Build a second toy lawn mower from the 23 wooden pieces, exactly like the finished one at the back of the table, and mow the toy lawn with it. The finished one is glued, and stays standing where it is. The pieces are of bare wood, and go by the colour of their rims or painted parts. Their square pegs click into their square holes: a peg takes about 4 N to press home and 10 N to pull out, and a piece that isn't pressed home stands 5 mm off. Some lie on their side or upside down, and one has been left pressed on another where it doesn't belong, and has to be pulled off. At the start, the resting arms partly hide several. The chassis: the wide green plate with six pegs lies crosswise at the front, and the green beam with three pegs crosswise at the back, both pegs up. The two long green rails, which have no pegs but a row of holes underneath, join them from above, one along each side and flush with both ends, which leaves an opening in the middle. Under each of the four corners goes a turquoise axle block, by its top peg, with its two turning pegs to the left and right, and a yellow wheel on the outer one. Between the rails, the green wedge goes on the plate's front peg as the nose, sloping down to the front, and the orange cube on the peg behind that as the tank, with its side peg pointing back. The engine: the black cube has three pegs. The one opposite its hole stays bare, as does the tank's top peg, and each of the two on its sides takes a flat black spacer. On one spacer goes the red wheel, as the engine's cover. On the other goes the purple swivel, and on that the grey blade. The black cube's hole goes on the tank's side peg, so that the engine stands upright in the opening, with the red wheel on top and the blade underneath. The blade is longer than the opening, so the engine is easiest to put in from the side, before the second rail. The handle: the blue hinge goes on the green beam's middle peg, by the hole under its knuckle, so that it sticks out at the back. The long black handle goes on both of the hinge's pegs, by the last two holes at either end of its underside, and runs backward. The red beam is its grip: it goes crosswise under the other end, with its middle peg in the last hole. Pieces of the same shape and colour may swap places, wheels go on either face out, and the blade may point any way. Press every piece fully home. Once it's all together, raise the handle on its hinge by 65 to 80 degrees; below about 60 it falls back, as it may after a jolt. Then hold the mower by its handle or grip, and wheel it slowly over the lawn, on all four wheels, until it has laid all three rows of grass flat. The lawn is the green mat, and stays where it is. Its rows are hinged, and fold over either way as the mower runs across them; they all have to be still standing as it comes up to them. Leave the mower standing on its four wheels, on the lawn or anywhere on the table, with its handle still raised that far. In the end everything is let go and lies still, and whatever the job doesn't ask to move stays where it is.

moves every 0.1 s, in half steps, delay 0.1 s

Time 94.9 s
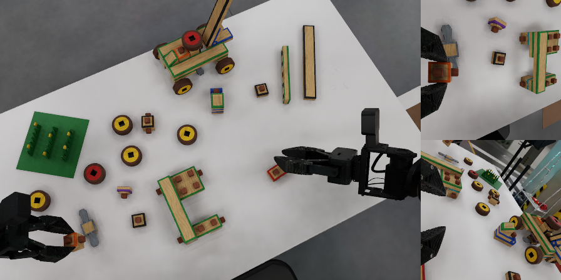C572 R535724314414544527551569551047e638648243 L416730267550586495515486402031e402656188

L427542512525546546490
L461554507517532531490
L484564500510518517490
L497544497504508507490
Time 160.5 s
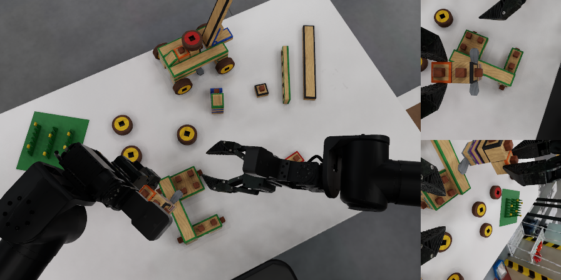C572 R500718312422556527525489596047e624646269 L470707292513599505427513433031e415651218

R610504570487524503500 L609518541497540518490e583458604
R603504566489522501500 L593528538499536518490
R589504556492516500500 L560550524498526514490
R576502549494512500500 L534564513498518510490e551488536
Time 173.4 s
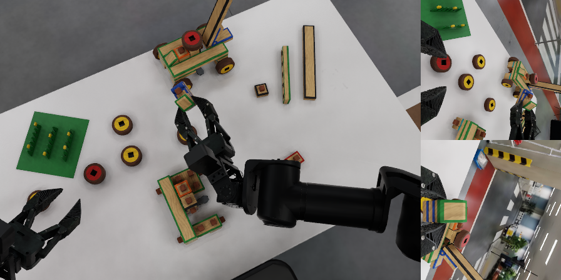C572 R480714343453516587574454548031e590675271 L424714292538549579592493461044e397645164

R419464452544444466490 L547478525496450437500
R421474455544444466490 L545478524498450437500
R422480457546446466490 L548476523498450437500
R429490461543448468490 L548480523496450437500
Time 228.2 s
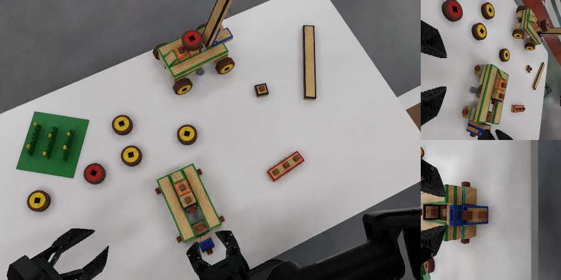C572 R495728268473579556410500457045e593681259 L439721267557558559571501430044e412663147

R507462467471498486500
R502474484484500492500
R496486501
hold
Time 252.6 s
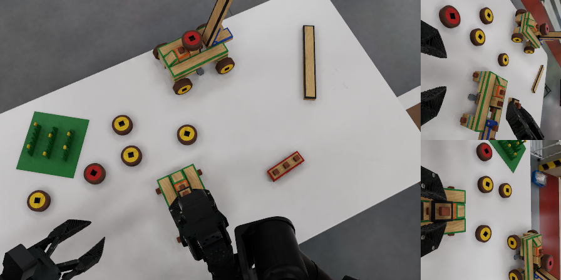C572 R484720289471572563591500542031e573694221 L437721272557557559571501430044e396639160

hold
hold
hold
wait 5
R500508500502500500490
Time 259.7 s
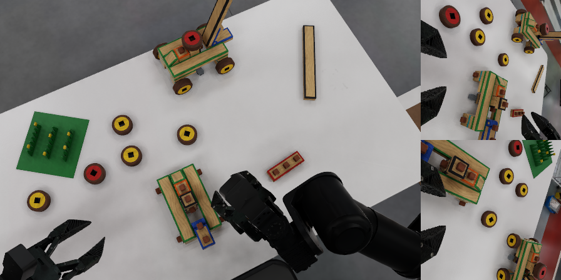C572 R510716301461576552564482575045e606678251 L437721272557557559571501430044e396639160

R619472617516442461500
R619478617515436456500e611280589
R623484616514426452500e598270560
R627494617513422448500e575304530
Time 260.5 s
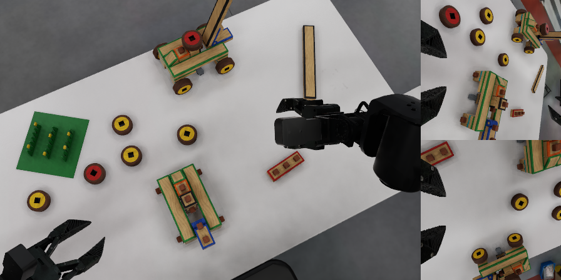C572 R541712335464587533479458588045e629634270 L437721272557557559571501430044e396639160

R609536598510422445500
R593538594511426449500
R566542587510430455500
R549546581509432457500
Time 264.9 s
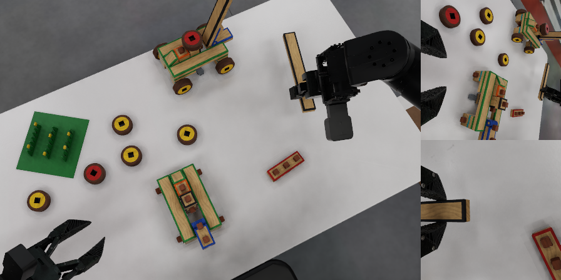C572 R554731351494597525402499479031e611641284 L437721272557557559571501430044e396639160

R439474377500460500490
R442488380500460500490
R443502384500460500490
R463536420500470500490
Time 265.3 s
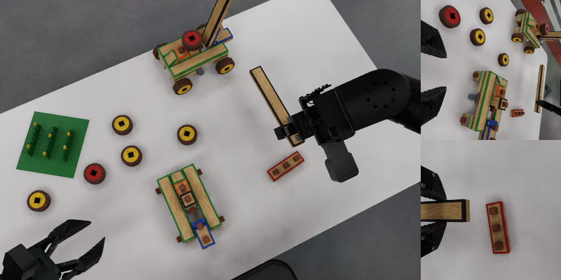C572 R542729327487596523412499452031e617640280 L437721272557557559571501430044e396639160

R478560455500478500490
R495544480500490500490e493528494
R498514491e498516493
hold
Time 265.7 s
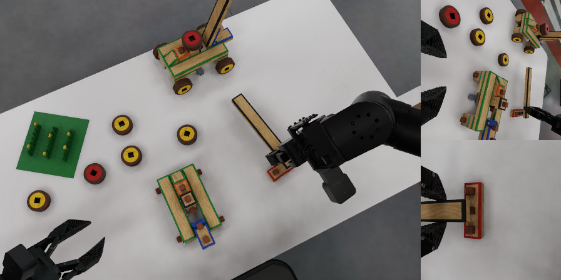C572 R539736321484596521417499444031e617643278 L437721272557557559571501430044e396639160

R499498504
hold
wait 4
R500508500502504499490
R502516500502506499490
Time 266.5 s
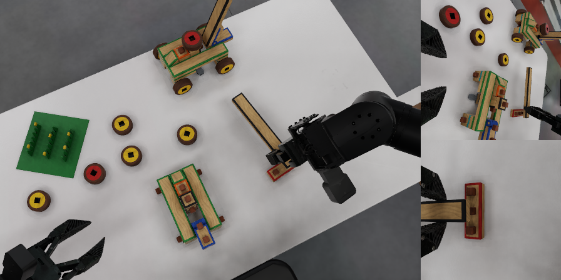C572 R539737322485596523416500445031e617644278 L437721272557557559571501430044e396639160

R499518496
R501516496
R500510498
R500506498
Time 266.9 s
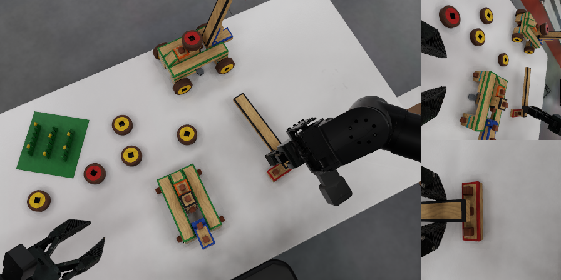C572 R539739322486596523416500446031e616645278 L437721272557557559571501430044e396639160

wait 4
R500502498
R500506500
R500508500
R502508499
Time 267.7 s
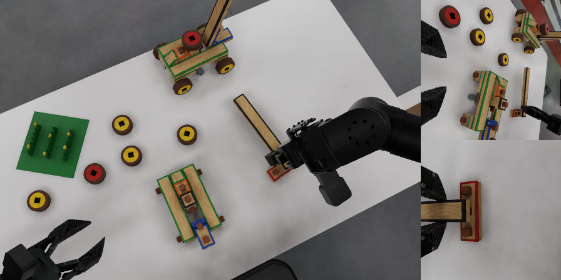C572 R539740322486596523416500446031e616645278 L437721272557557559571501430044e396639160

R503508497
R504508493
R502508490
R500508492
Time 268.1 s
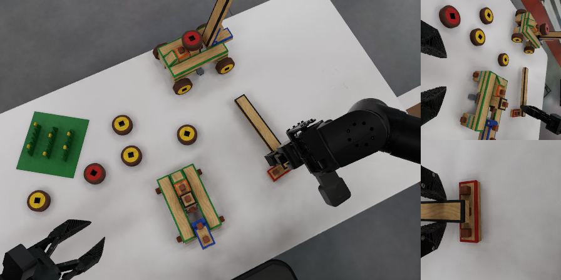C572 R539741322485596524415500447031e616646278 L437721272557557559571501430044e396639160

R497508495
R499508496
R500508498
R503506497
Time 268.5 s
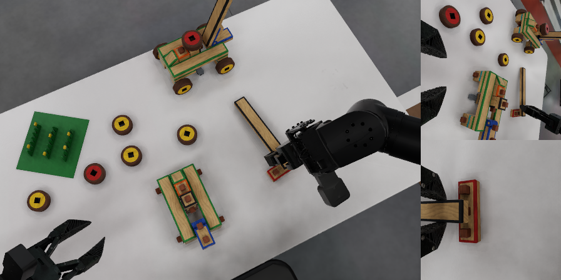C572 R539742322485596524415500447031e616646278 L437721272557557559571501430044e396639160

R503504495
R503504495
R501504494
R501506494
R503506495
R503506495
R501506494
R501504494
R503504495
R500500500
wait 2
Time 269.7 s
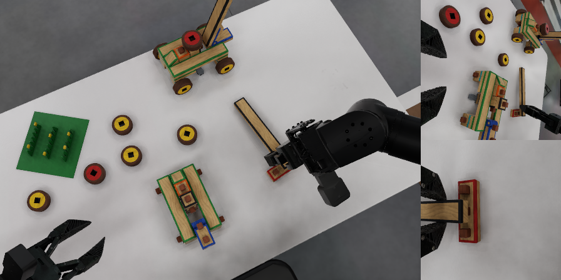C572 R539742322485596523416500446031e616646278 L437721272557557559571501430044e396639160

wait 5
R500500500
R497500503
R497500503
R495500503
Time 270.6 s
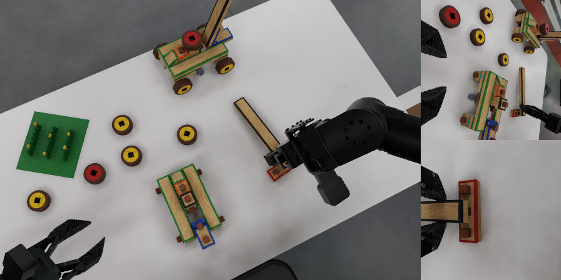C572 R539742322486596523416500446031e615646278 L437721272557557559571501430044e396639160

R499500498
R501500494
R503500497
R506502500
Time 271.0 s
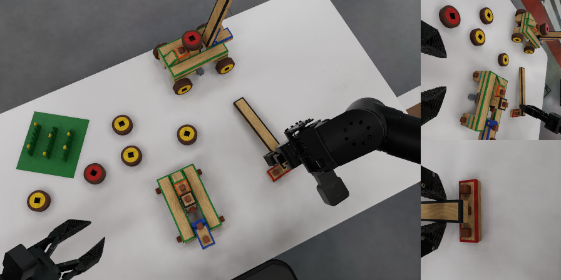C572 R539742322486596523416500446031e615646278 L437721272557557559571501430044e396639160

R503502505
R500504506
R501502504
R501498502
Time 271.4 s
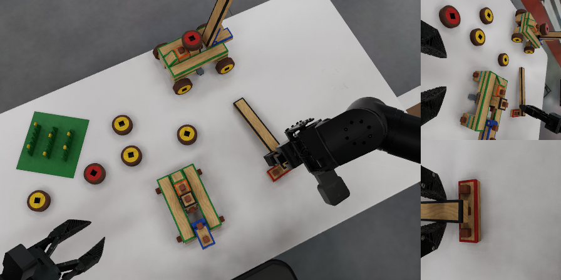C572 R539742322485596522416500446031e615646278 L437721272557557559571501430044e396639160

R502498500
R502498500
R500500500
R500504502
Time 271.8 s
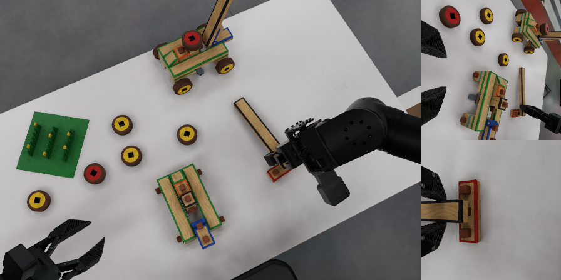C572 R539742322486596523415500447031e616646278 L437721272557557559571501430044e396639160

R500500500
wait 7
R500496500
R500492500
R497486503510496509490
R494480507523494516490
R502470500516496510490
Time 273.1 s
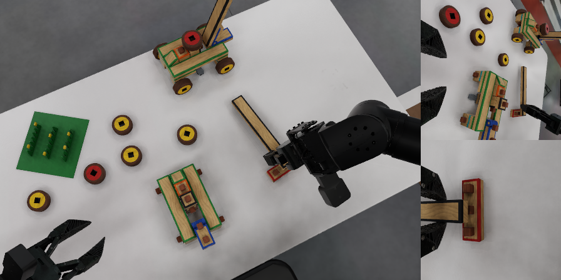C572 R538739323479593530417500445031e618644276 L437721272557557559571501430044e396639160

R504464493
R499476504
R498496508
R499504504
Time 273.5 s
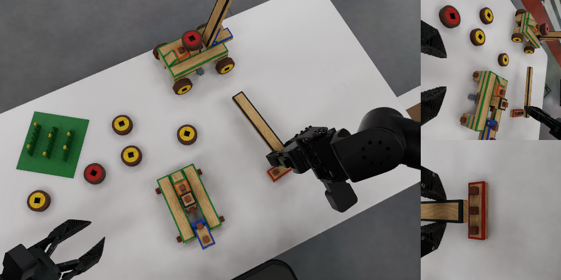C572 R539736322478592531417499444031e622642274 L437721272557557559571501430044e396639160

hold
hold
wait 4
R499506504
R499514506502502500490
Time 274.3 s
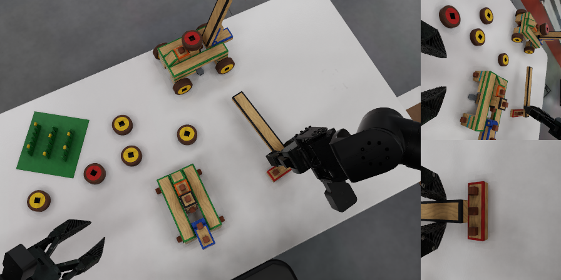C572 R538737323478592532417499444031e622642274 L437721272557557559571501430044e396639160

R500518502
R501518496
R500510498
R500504498
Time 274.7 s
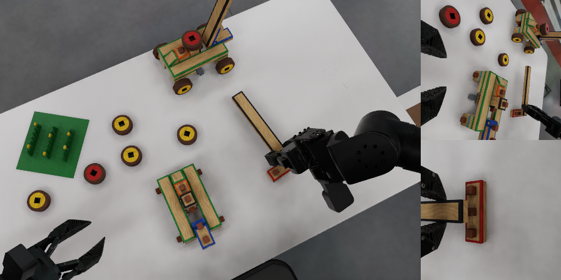C572 R538739323478592533417500445031e621643274 L437721272557557559571501430044e396639160

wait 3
R500502498
R500506500
R500508500
R502508499
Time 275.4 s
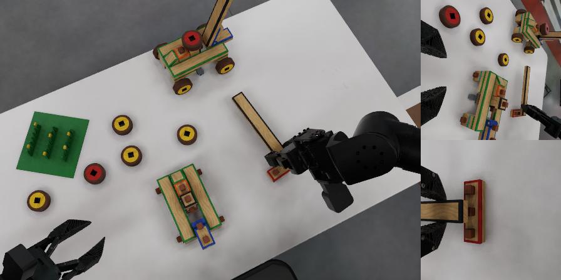C572 R538740323478592533417500445031e621644274 L437721272557557559571501430044e396639160

R505508497
R503510495
R504510493
R501508494
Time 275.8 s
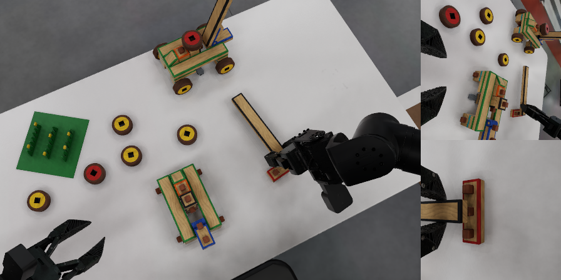C572 R538741323478592533417500445031e621644274 L437721272557557559571501430044e396639160

R500506494
R499508496
R500508500
R502506499
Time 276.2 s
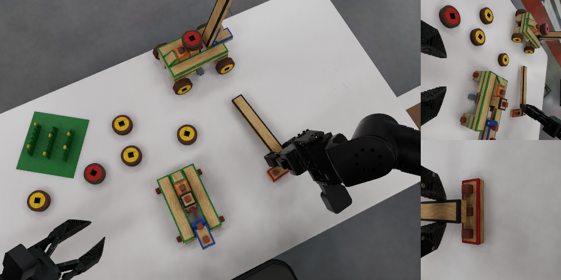C572 R538741323478592533417500445031e621644274 L437721272557557559571501430044e396639160

R505504497
R503504495
R503506495
R503508495
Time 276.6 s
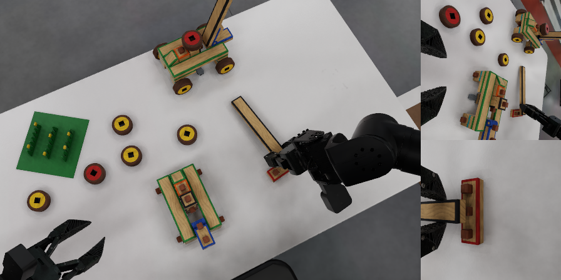C572 R538742323478592533417500445031e621644274 L437721272557557559571501430044e396639160

R503510495
R503508495
R503508495
R503508495
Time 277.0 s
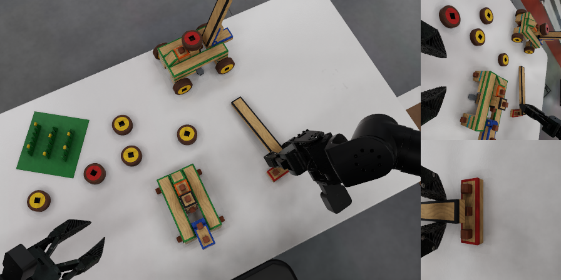C572 R538742323478592533417500445031e621645274 L437721272557557559571501430044e396639160

R503506495
R500500500
hold
hold
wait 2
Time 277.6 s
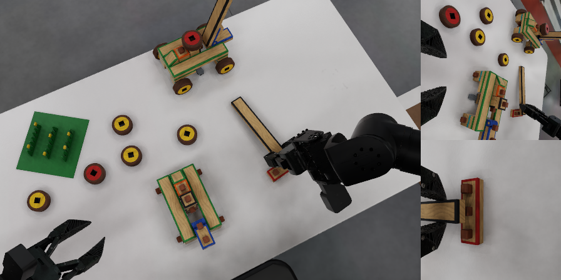C572 R538742323478592533417500445031e621644274 L437721272557557559571501430044e396639160

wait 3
R500498498
R500494498
R497484503512500509490
R493476511523500516490
R502474500512500509490
R506470493
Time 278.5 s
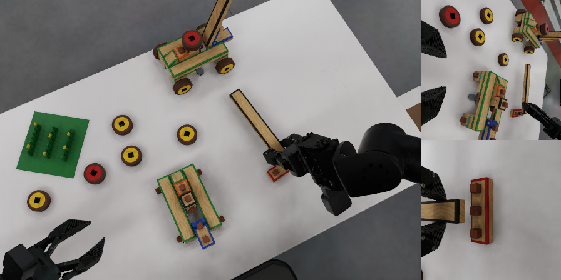C572 R537738324472587541417499445031e624642272 L437721272557557559571501430044e396639160

R502480500
R501496504
R501504502
hold
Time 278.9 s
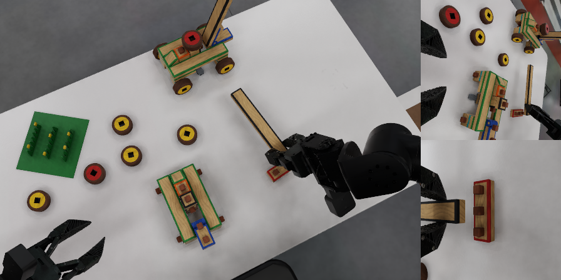C572 R537736324472587541417499445031e626640271 L437721272557557559571501430044e396639160

hold
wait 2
R504502493502498499490
R508502484
R511508480
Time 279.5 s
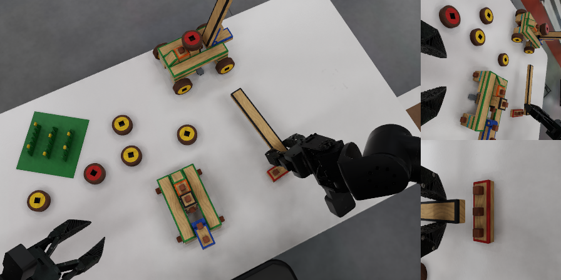C572 R538736323471586542417500444031e626640271 L437721272557557559571501430044e396639160

R509510488
R506516493
R503520497
R502516499
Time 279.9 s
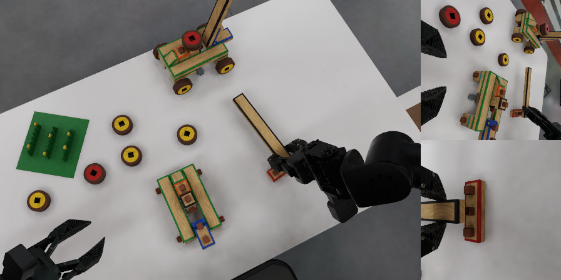C572 R539739322472586542417500444031e627640270 L437721272557557559571501430044e396639160

R500506498
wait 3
R500504500
R500506500
R500508498
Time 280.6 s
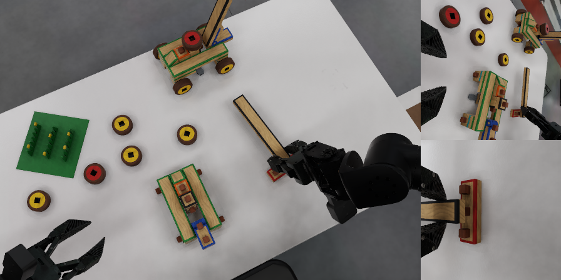C572 R539740321472586542417500444031e626641270 L437721272557557559571501430044e396639160

R499508498
R499510498
R500510498
R502512499
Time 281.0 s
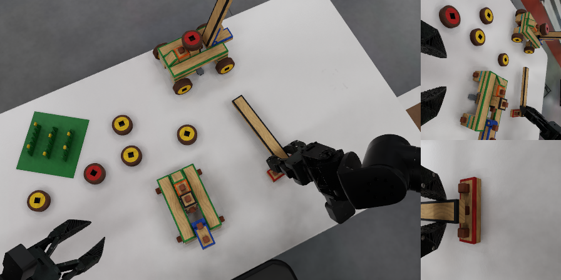C572 R538741322471586542417500444031e626642270 L437721272557557559571501430044e396639160

R505510497
R507510496
R508510492
R509508490
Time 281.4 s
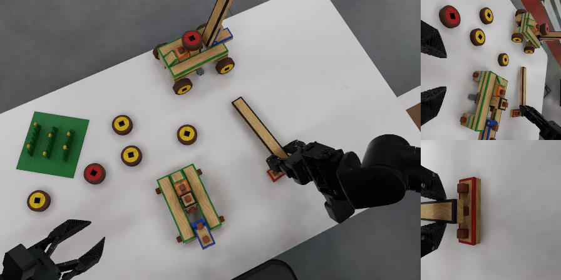C572 R538741322471586542417500444031e626642270 L437721272557557559571501430044e396639160

R507508489
R504510491
R504512493
R506512493
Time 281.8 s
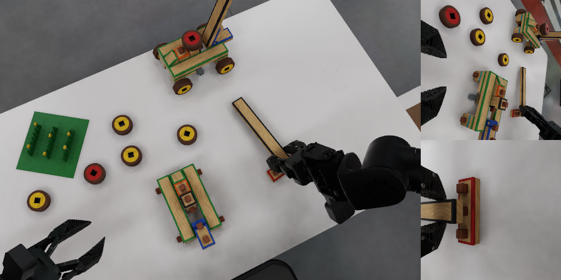C572 R539741322471586543417500444031e626642270 L437721272557557559571501430044e396639160

R506510493
R506510493
R506510493
R506510493
R506508493
R506508493
R500500500500500500490
hold
R500500498
R502498499
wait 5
R504500493
R508502486
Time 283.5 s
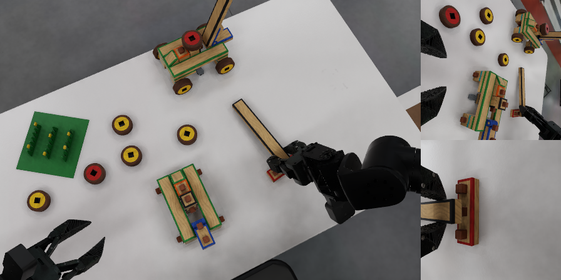C572 R539741321471586543417500444031e626642270 L437721272557557559571501430044e396639160

R507506489
R504510493
R501510496
R498510500
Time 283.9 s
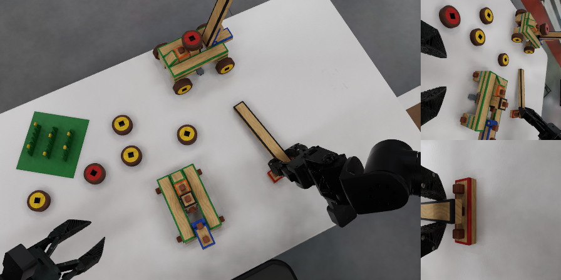C572 R539742320471586543417500444031e627642269 L437721272557557559571501430044e396639160

R497508503
R499506504
R503504503
R506502500
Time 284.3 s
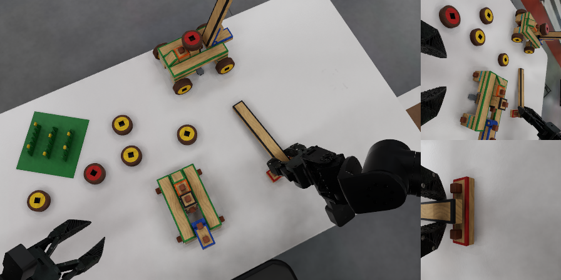C572 R539743321471586543417499444031e626642269 L437721272557557559571501430044e396639160

R509500496
R505502497
R500504498
hold
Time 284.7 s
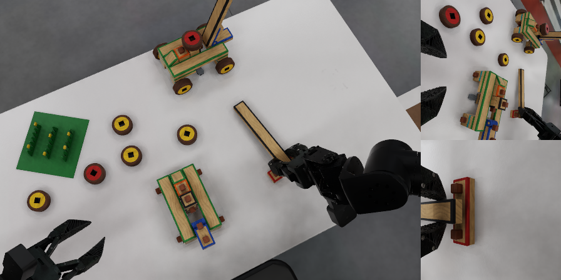C572 R540743320471586543417500444031e627642269 L437721272557557559571501430044e396639160

R500502500
hold
hold
R500500500
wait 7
R500496500511500507490
R500492500519500513490
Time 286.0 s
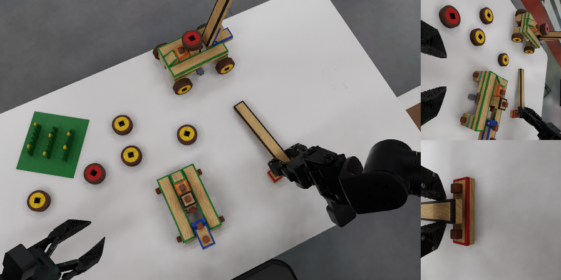C572 R539742322469583546417500444031e627642269 L437721272557557559571501430044e396639160

R507504487510500509490
R508512486
R503508497
R503510497
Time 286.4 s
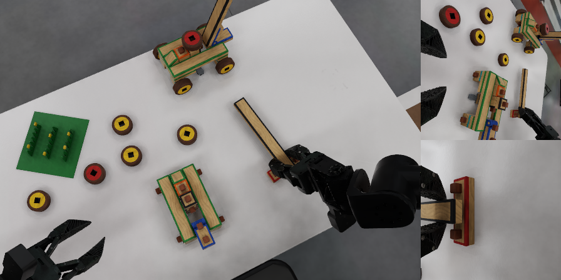C572 R539742320466580550417499444031e629641267 L437721272557557559571501430044e396639160

R503510495
R506512493
R506512491
R504512493
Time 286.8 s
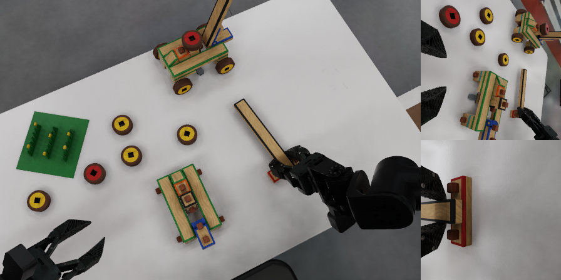C572 R540743320466580550417499444031e629642267 L437721272557557559571501430044e396639160

R504514493
R504516493
R500500500500500500490
R500500500
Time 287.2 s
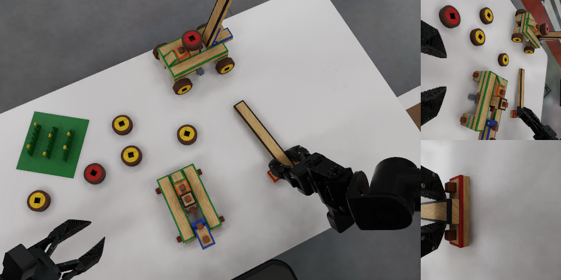C572 R540744321466579550417499444031e629642266 L437721272557557559571501430044e396639160

hold
hold
R497468497
R493436496500502500490
R447430499504508501490
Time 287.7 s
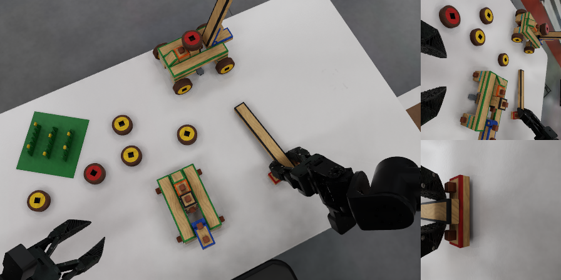C572 R539739319467580549416499445031e627643267 L437721272557557559571501430044e396639160

R407446493504514501490
R372484477501514504490
R371512479500514506490
R413550484499508504490
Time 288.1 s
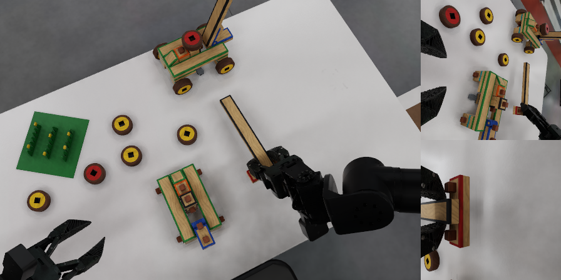C572 R521735317474580554411501455031e620652270 L437721272557557559571501430044e396639160

R458570493499504504490
R494550499e483534485
R501518496e495516488
hold
